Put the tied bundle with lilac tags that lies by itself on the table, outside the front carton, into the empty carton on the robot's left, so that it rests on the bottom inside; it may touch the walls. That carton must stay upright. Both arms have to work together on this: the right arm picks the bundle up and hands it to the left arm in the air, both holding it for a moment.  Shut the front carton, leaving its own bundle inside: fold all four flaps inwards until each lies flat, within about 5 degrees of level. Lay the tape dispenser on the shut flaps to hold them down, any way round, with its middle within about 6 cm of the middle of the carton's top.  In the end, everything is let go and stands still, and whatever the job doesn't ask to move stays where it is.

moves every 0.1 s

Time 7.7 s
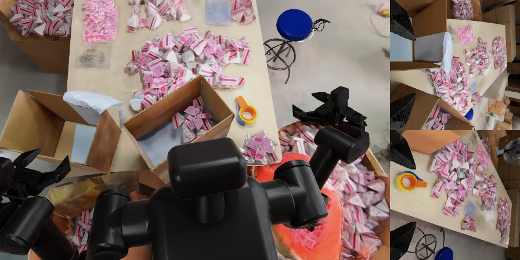C572 R608741360460559570587501549095e590731252 L393708302520558579597498477095e420719209

R495499503500498500500e501500502
R483495512502494500500e504499509
R465490524504488501500e507498517
R448485532505482501500e511497526
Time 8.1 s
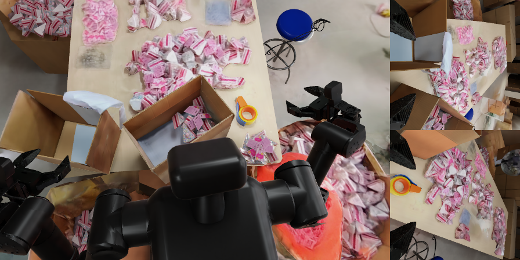C572 R598739366450556566580501560095e592731257 L393708302520558579597498477095e420719209

R434481535505477500500e514494534
R425480532505474499500e516491538
R420481526505472497500e517488541
R421485518504471496500e517484542
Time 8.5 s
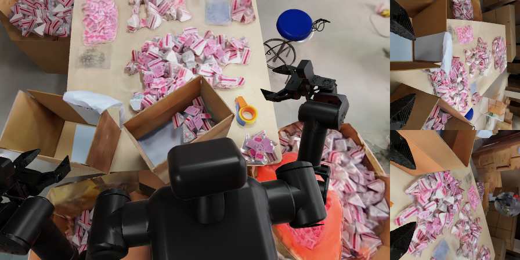C572 R571733377432554550557496582095e597728269 L393708302520558579597498477095e420719209

R425490509503471495500e518481542
R434497501501472493500e518478540
R446504494500475492500e518475537
R460510490498478492500e518474532
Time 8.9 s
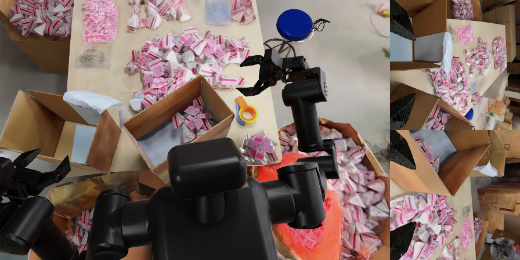C572 R540732376421559517515493599095e605718286 L393708302520558579597498477095e420719209

R473516488497481491500e517474528
R485518489497485491500e515475523
R494518490497488491500e513477518
R501516492497492493500e511481514
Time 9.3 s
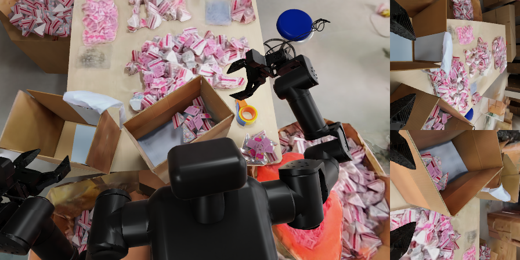C572 R534740371427568497494498600095e610710294 L393708302520558579597498477095e420719209

R504512495497495495500e508485510
R504508498498497496500e505490506
R502502500e502495503
hold
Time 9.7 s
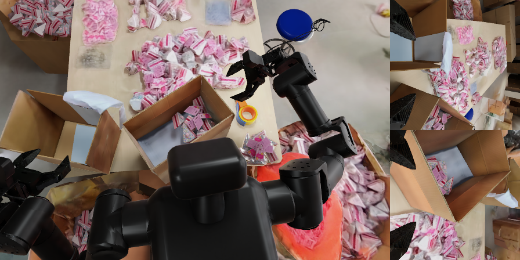C572 R534742370430571493490500599095e612706297 L393708302520558579597498477095e420719209

hold
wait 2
L504505503498503501500e499498499
L515518512495511505500e495494495
L532534520491521509500e490488490
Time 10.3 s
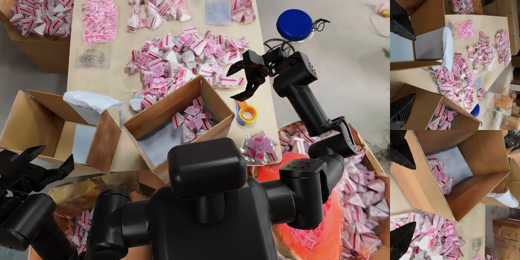C572 R535742370430571493490500599095e612706297 L397712306525562574594502466095e419717208

L551549522489529509500e487483487
L567557518490533506500e485480486
L578559508492533502500e486479486
L580553497495530498500e488480488
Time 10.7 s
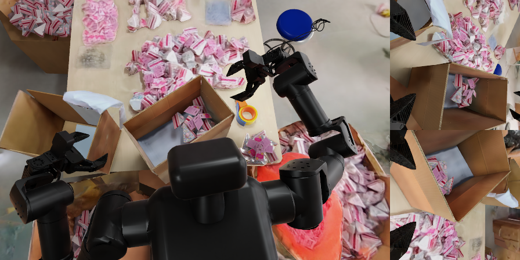C572 R535742370430571493490500599095e612706297 L425733312548571551569505428095e413710203

L570541490496523495500e491484491
L545526489497513496500e494490495
L519511494498506498500e497495498
L505504497
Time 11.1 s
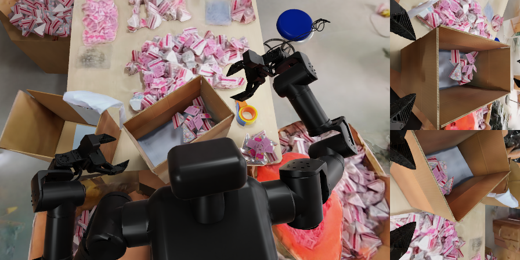C572 R535742370430571493490500599095e612706297 L440742309559571540556500417095e411706201

hold
hold
hold
R496501497500500500460 L505501503500500500460
R492502494500500500460 L510502506500499500460
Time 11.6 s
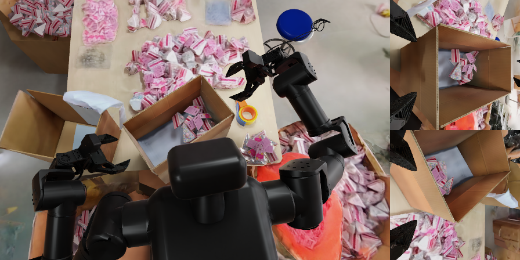C572 R534742369430571493490500599082e612706296 L441742310559571540556499417084e411706202

R489504492500500500460 L513502508501500500460
R488505492500499501460 L514502507501500500460
R492504494500499501460 L509501505500500500460
R491503494500500500460 L508500505500501500460
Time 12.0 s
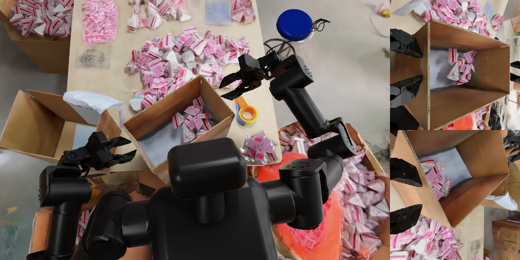C572 R530743367430571492489500599029e612707296 L446743312559571540557499418030e410707204

R488503493500501500465 L509501507500500500464
R486503491500500500479 L512502508500500500478
R487503490500500500493 L513501508501501500492
R487503490 L512501508
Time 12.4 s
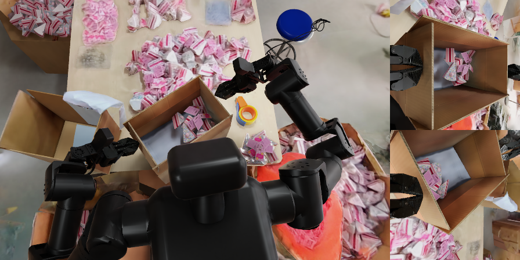C572 R526744364430571493490500599000e611709295 L449744315559570540557499417000e408708207

R487504490 L511502508
R488504491 L510502507
R488505492 L510503507
R488507492 L510505507
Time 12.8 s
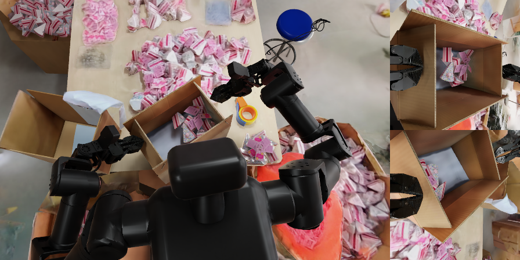C572 R521745361430571493490500599000e610710294 L454746318559570540556500417000e407710211

R488508492 L510506507
R488509492 L509507506
R488508492 L508508506
R488508491 L508508507
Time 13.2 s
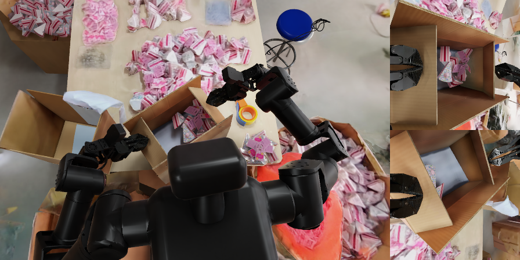C572 R517748358430571493490500599000e608712293 L458749320559570540556500417000e407711214

R490507492 L507506506
R492509494 L506507505
R492512495 L505510505
R492513494 L506512504
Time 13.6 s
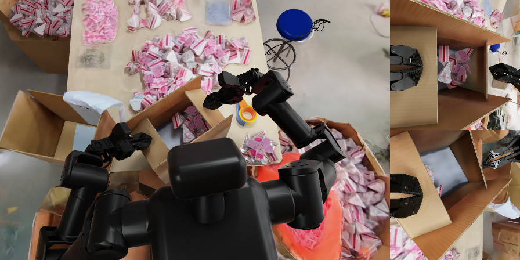C572 R514751356430571493490500599000e607714292 L460752322559570540556500417000e407713216

R493514494 L506512504
R493514495 L506511504
R492514495 L505511505
R493513495 L505509505
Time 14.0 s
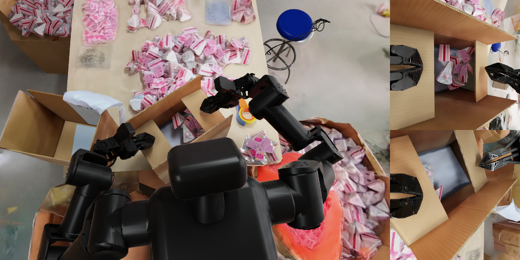C572 R511757354430571493489500599000e606715290 L463757324559570540556500417000e407714218

R507489488500495500500 L494485507500498500500
R521466482500491500500 L484461511500497500500
R528454485501491500500 L478448516502497501500
R528454484501491500500 L477448517503497501500
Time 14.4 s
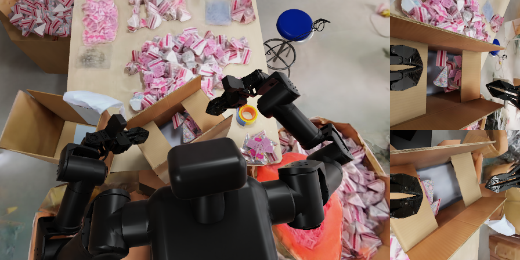C572 R517746347431570484479501598000e611711290 L458746326558571540559498419000e405714223

R528456482502491500500 L477451519503497501500
R529459482502490499500 L476455521502496501500
R521476485501493499500 L481472520502497501500
R513491491501497500500e516484495 L487487517
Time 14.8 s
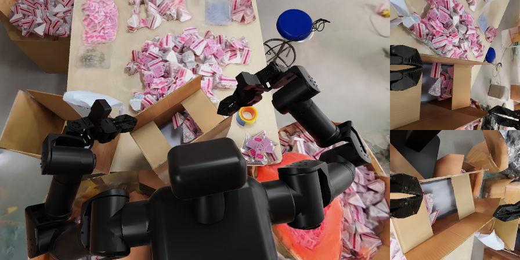C572 R527731339434571476466500594000e619704289 L450730333556571544562500422000e400711234

R510497489500497500500e516485494 L491496512
R511499490500497499500 L492497511
R509498489500497500500 L492497511500499500500
R509498488500497500500 L492496512
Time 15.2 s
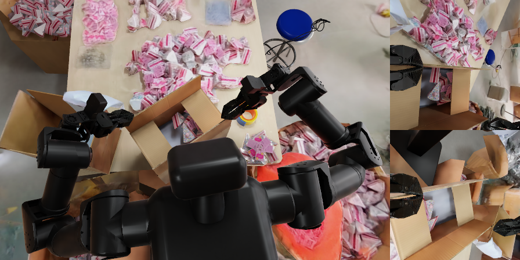C572 R531729334435570472461500592000e625699286 L446729339555570545563500422000e398710238

R510498488 L492496512e492492508
R507498491500498499500e511486495 L494497509500499500500e493492505
R507501492500498499500e511485496 L492501509
R509504491501497499500 L493504509
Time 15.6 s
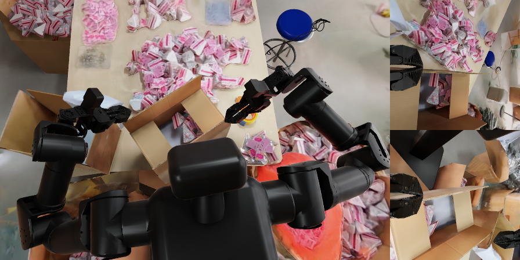C572 R534729330436571470457500590000e629695284 L444729342555570545563499423000e396707241

R509505489500497500500 L492505510500499500500
R509505488500497500500 L492505511
R509505488500497500500 L492505511500498501500
R508504490 L493504509
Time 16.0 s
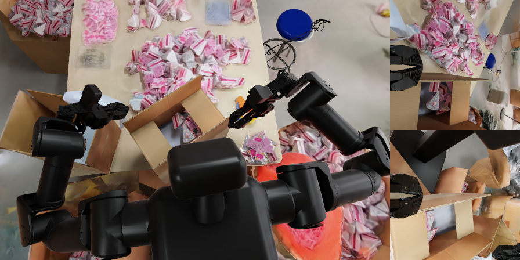C572 R537730325437571467453499588000e631693280 L441731346554571545564500424000e396707242

R504509495e505492496 L496507505
R501514499e503496499 L498512502
R501517499 L500515499
R500516500 L501516498
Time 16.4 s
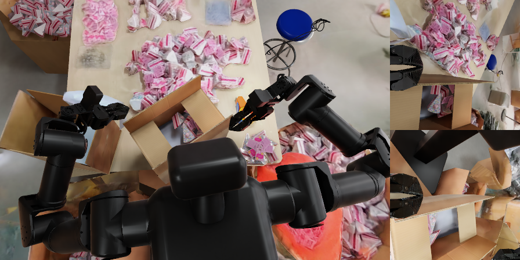C572 R538735324438571467453500588000e632692279 L440735347554571546565500424000e396708241

R499516500 L501515499
R499516501 L501516499
R499516501 L501515499
R499513500 L500514499
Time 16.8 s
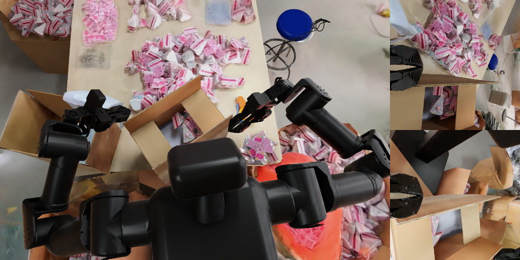C572 R538740325438571467453500588000e631694278 L440740347554571546565500424000e398710239

R496508504 L504509494
R493504508 L507505490
R492502511500502500500 L509502488
R492501511 L508502488501501500500
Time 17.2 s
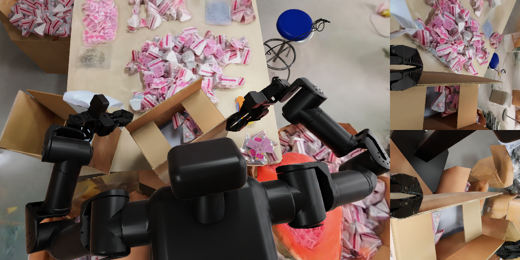C572 R536743327438571467454500589000e629696280 L442742344554571546565500424000e399711236

R492501511 L508502488
R493501510500502501500 L507502489
R493501510 L507502490
R492502510 L507503489
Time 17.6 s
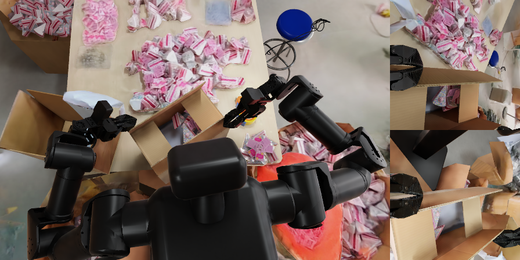C572 R533743331437571468455500590000e626699283 L446744338555570545564500423000e401712231

R492502511500502500500 L508503489
R492502511 L508504488500501500500
R492502511 L508504488
R493502509500502500500 L507503490
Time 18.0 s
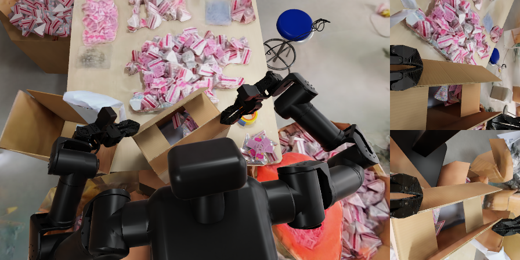C572 R530744335436571469457501590000e623702286 L449745334555571545563500422000e402712226

R493502509e496501506 L507504491
R493504510501502500500 L506507491
R493504510 L507508490
R492505510500502501500 L507508490500501500500
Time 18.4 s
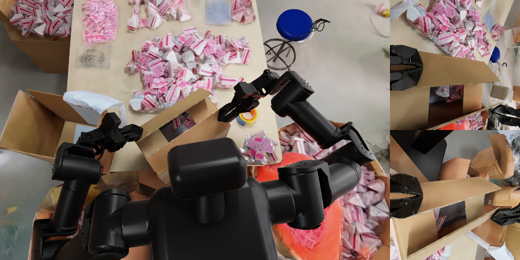C572 R528746338436571471459500591000e621703288 L452748330555571544563500422000e404713222

R492505510 L507508490
R493504509500502500500 L506507491
R494505508500502500500 L506508492
R494507508500503500500 L505510493
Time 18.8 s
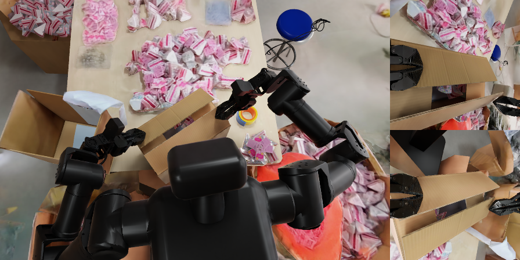C572 R526748342435571473462501592000e619704290 L454751327555571544562501422000e406712218

R494508508 L506512492500501499500
R493507508500502501500 L506513492
R493507508 L504514492
R494507507500502500500 L505512493
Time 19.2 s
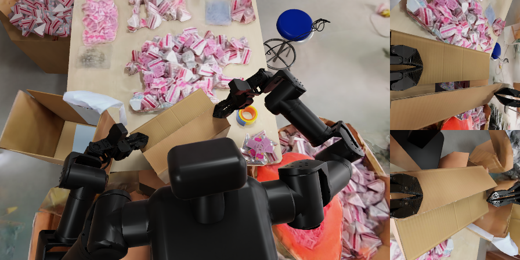C572 R524751344434571474464501593000e617706291 L456755324556570544561500421000e407712214

R494509507501503500500 L503507496
R494511507 L501502498
R495513506500502500500
R494513507499503500500
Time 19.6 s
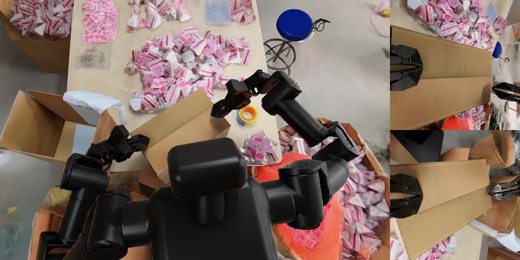C572 R522755347434571476467500594000e615708291 L457757323556570543561500421000e408712213

R494509506
R507492516500504501515 L486485493500501501516
R520477528501507501515 L474470486500502501516
R528470536501509499528 L467464484501502501530
